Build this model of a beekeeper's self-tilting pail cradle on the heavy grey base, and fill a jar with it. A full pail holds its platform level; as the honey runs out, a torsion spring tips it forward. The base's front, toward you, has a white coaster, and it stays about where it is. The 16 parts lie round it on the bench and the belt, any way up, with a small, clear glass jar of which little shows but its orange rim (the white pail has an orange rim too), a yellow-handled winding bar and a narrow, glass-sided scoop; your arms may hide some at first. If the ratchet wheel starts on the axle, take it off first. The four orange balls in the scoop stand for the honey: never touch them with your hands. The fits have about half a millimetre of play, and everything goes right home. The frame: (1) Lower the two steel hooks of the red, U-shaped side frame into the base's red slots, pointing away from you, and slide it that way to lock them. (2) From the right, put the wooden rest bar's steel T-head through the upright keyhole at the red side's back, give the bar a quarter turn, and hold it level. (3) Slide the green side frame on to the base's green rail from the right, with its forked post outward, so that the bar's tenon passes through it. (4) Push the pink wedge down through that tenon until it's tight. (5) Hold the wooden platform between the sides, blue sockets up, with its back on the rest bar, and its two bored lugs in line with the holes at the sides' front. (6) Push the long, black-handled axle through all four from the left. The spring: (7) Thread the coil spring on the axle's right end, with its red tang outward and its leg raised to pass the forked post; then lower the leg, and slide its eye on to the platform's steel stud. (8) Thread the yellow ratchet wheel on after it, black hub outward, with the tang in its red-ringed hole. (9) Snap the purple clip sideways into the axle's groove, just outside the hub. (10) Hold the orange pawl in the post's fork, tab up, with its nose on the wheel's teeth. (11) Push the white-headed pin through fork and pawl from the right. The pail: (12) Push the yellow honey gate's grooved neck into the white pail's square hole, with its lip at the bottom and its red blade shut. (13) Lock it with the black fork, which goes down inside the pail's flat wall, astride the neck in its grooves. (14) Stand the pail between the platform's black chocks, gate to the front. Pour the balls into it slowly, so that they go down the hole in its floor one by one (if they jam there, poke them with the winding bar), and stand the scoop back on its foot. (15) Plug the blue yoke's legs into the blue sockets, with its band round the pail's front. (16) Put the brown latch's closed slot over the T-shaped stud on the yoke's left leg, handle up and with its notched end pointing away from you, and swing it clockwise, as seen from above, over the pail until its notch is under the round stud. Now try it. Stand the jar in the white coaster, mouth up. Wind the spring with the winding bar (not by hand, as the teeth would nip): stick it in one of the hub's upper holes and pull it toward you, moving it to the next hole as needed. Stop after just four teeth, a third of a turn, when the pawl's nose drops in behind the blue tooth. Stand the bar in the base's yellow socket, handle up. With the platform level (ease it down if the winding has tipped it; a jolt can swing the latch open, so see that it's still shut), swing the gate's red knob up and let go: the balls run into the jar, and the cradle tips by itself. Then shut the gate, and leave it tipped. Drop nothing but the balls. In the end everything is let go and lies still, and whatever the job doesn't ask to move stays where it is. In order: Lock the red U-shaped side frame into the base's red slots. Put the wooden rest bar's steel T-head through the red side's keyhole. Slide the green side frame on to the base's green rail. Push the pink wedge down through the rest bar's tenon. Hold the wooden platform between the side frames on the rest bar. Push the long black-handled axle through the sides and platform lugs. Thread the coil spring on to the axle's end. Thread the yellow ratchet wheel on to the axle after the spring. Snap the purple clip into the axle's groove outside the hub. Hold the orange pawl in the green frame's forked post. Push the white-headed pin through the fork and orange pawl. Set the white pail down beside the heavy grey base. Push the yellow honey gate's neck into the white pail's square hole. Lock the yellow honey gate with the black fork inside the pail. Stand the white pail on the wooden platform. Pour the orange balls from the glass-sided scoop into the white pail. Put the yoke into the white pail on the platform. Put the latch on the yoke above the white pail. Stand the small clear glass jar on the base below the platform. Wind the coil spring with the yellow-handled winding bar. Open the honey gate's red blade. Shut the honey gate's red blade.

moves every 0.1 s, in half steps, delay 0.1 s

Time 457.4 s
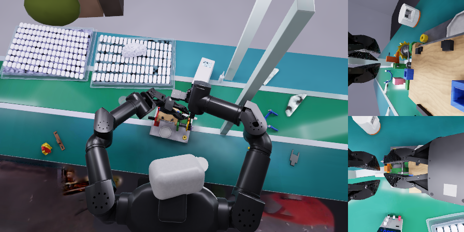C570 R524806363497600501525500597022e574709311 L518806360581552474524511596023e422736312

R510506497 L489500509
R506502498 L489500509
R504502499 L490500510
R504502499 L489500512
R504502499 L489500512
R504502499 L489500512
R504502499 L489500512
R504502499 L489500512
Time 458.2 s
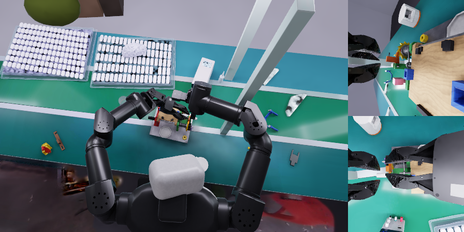C570 R525807363498600501525500597022e574710311 L518806360581552474524511596023e422736312

L491500508
L494500505
L497500503
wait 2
L495500497504502502500e493490501
L482500484516512507500e478468505
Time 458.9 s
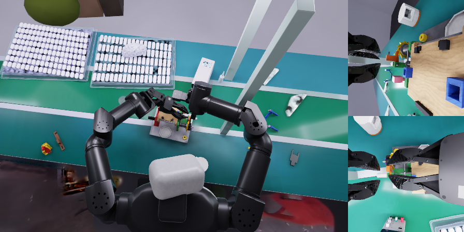C570 R525807363498600500525500597022e574710311 L516806361581553475523510597023e420733312

L464500462528524513500e463444505
L447504440531530513500e450426502
L434506425524528511500e446422497
L430510423516522510500e451432491
L448506445508514507500e467454491
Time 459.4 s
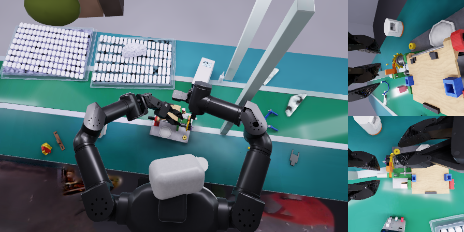C570 R525807363498600500525500597022e574710311 L505806347571566473543491590023e412721312

L476504473503508503500e486480496
L494502492
L499502496
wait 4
L521514475498502501500e508504504
L573548418494504505500e533514512
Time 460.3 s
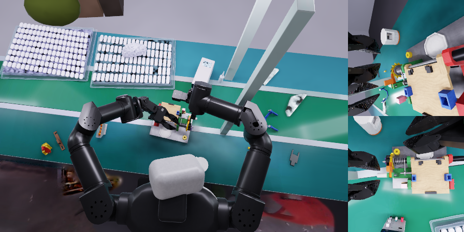C570 R525807363498600500525500597022e574710311 L503807344569567472545491589023e412717312

L619582339489512509500e563528521
L628592280489520512500e580536523
L600578280492520512500e576534518
L559546341493516508500e554524510
L521518427497508503500e524512504
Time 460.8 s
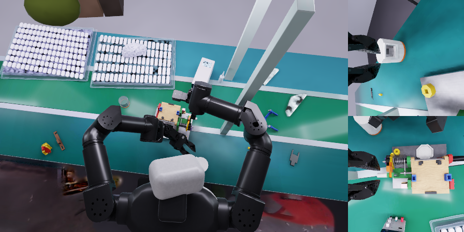C570 R525807363498600500525500597022e574710311 L528825301559570461555500583023e423722315

L501506486
L497504500
hold
hold
L506498501500498500500e504496502
L523490502500490503500e514486504
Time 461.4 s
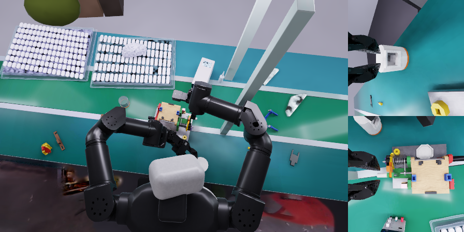C570 R525807363498600500525500597022e574710311 L528826300559570461555500583023e427722316

L540482499501480504500e528474509
L546478494502474506500e536462509
L533486486503470513500e542454510
L511498481506472521500e545452508
L488506476507476525500e545452505
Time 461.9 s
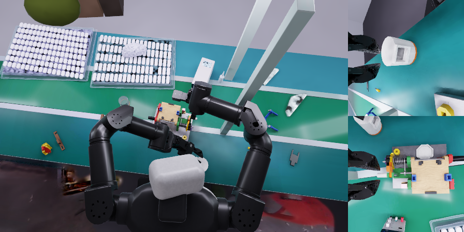C570 R525807363498600500525500597022e574710311 L537823300560577478531502595023e434715318

L471510477507482525500e541456503
L464512481509488524500e531464500
L472508487507494515500e520478499
L488502492502498506500e510490500
L496502498
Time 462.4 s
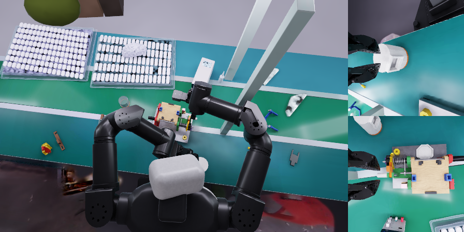C570 R525807363498600500525500597022e574710311 L531825296550586489521501598023e441707318

hold
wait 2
L503500495499504498500e500504500
L511496486497514497500e493514501
L521492478495526494500e487530500
L525488480497532493500e480542501
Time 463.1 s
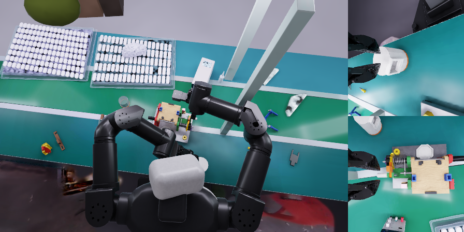C570 R525807363498600500525500597022e574710311 L531825293549586484529502596023e440709318

L519492492498532494500e476550499
L512494506500530497500e473552496
L502500524503526500500e475550495
L494502533504518502500e477544493
L491504536504510505500e479536494
